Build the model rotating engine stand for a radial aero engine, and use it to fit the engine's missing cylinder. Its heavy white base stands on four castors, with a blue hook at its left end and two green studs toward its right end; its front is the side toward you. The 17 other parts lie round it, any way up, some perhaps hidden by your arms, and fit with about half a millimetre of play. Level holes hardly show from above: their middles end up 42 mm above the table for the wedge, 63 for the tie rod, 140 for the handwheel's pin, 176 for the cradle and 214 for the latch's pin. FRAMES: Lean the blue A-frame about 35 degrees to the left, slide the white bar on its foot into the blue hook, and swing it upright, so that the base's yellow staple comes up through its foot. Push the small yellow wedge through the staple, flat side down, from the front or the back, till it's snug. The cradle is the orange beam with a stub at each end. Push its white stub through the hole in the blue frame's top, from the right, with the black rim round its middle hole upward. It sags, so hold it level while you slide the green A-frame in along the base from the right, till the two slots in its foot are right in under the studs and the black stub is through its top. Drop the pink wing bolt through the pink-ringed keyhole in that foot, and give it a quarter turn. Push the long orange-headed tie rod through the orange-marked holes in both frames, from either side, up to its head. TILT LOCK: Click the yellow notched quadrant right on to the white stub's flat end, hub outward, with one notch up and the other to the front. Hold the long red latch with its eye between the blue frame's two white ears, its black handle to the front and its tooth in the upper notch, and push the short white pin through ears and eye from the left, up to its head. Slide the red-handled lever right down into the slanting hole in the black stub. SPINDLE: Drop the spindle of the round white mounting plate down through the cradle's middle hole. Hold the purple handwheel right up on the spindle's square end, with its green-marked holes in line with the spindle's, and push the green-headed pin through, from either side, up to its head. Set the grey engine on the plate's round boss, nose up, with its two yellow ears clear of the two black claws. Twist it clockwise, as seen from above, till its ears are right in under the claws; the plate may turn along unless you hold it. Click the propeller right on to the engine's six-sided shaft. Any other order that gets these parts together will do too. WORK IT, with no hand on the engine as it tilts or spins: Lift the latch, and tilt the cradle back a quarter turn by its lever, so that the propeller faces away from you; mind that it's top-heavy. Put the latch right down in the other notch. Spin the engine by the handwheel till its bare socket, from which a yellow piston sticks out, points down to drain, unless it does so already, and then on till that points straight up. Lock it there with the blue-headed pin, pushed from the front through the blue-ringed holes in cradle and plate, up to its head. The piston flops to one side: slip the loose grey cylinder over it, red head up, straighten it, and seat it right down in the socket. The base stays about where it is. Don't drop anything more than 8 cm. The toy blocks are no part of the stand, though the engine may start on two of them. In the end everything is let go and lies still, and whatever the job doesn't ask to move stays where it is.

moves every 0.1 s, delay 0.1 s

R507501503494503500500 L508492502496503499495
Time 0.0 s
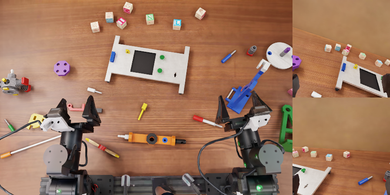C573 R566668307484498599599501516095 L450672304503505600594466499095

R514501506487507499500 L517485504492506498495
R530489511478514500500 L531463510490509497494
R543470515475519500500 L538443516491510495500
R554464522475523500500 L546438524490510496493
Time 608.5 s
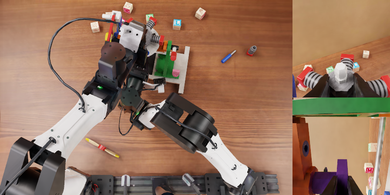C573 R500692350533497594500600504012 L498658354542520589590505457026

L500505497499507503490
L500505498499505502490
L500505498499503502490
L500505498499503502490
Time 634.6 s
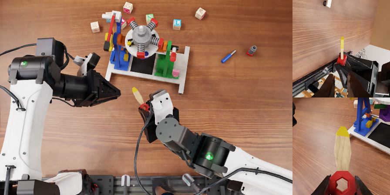C573 R497670300446552566583523550026 L479658304579561510560421510016

R478447556503507493490 L445504519526491534500
R480447561503507492490 L440504520527487538500
R486450566503508490490 L436505520525483539500
R490452568503507490490 L434510518520480538500
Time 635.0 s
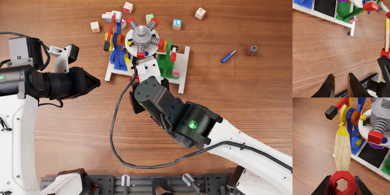C573 R492655319459559570590515541026 L463657312553574541582443496016

R498458570502508489490 L431513514517476536500
R504463571502508488490 L428513512516474534500
R510476565502508489490 L428513505514473532500
R514488560502507490490 L430513500513472530500
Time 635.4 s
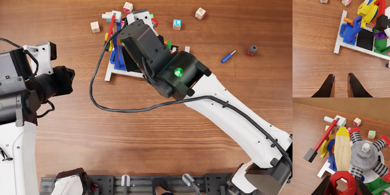C573 R495644344475565572595503530026 L441658319511570570597476509016

R510506542501504492490 L439514494509475526500
R504518528502502494490 L446514490506477522500
R498521514502499496490 L458512489504481517500
R497523508501499496490 L468510489502485513500
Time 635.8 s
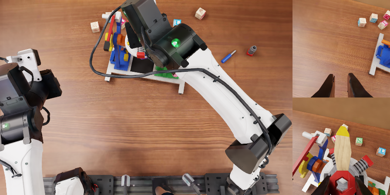C573 R496647352479565573596500527026 L428661319486563576597492524016

R500517504500499496490 L479507491500490509500
R500507504 L486504493500493506500
R499501504 L490503495500494504500
R499499504 L492503495500495504500
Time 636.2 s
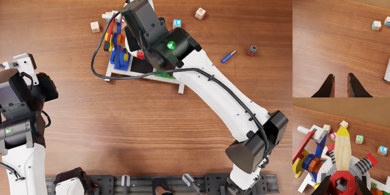C573 R497651352480567572596499527026 L425662318480562576596496528016

R499499503 L493502496500495503500
R499499503 L493503496500496503500
R499500503 L495502497500497502500
R500501502 L497501498
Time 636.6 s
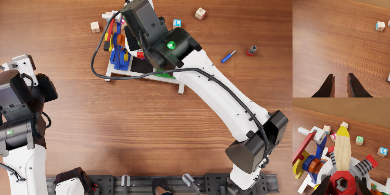C573 R496651353480566572596498528026 L423663317476561575595499531016

R500501502 L498500499
R500502502
R500502501
R500502501
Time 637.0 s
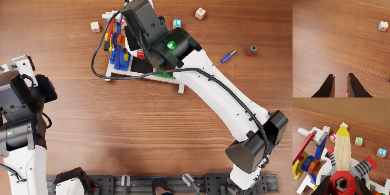C573 R496651353480566573596497528026 L423663317475561575595499532016

R500502501
R499502500
R499502500
R499502500
R500503500500501500490
R501504501501502499490
R502505500
R502506500
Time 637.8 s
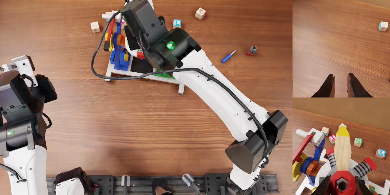C573 R497652354482565574596496527026 L423663317475561575595499532016

R500506499
R499505498
R499504497499499500490
R499502497
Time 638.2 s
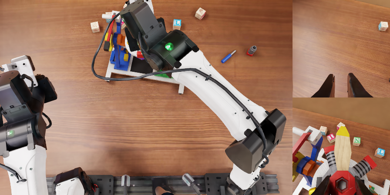C573 R497654354483565574596495526026 L423663317475561575595499532016

R499502497
R499503497
R499501497
R499500496
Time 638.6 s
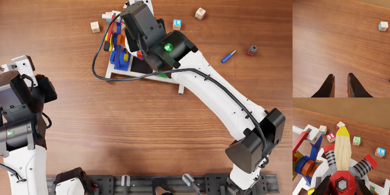C573 R497655354483565574596495526026 L423663317475561575595499532016

R499500496
R499500496
R499500496
R499498496
R498496497
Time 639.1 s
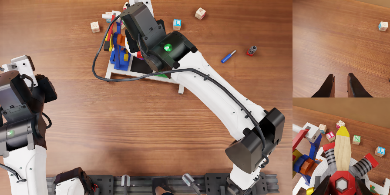C573 R497656354483566573596495526026 L423663317475561575595499532016

R499496497
R499496498
R500496498
R500496498
R500496498
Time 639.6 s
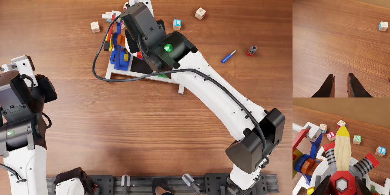C573 R497656354483566573596495527026 L423663317475561575595499532016

R500496499
R500496500
R500496500
R500499500500500501490
R500501501
R500504501
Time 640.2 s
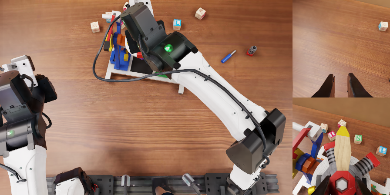C573 R497656353482566573596496527026 L423663317475561575595499532016

R499507501
R499509501499500500490
R500511501
R500512502
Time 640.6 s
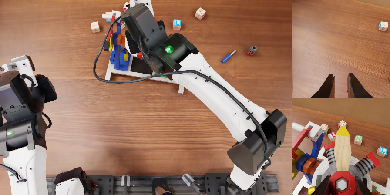C573 R497656353481565573596496527026 L423663317475561575595499532016

R500514502
R500513502
R500513501498501498490
R500513502497501498490
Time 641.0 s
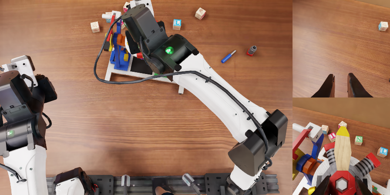C573 R497656353481565574596497527026 L423663317475561575595499532016

R500513501497500498490
R499513501
R500513501
R500513502
R500513502
R500512502
R500512502
R500511502
R500511502
R500511502
R500510501
R500510501
